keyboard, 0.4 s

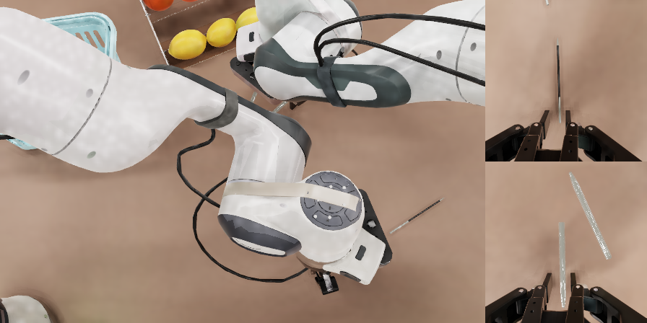R -3 838 515, 0 100 -1, -69 1 72, 28. L 30 831 158, -3 100 0, 27 1 -96, 28. Camera 851, -11 91 40, 99 12 0

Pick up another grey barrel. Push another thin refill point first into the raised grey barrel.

L> a1 x1
